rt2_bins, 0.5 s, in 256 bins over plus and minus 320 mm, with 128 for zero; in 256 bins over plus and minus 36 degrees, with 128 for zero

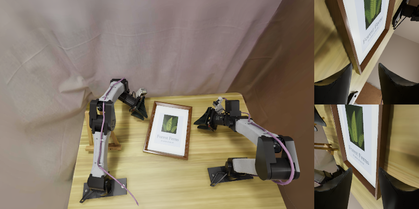R 253 -196 79, 43 69 -58, -21 -55 -81, 41. L 338 90 73, -41 -75 -51, -17 -49 85, 42. Camera -93 43 917, 51 -3 -86, -11 -99 -3

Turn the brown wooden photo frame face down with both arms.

0 128 128 128 130 128 129 131 127 128 128 128 128 129 132
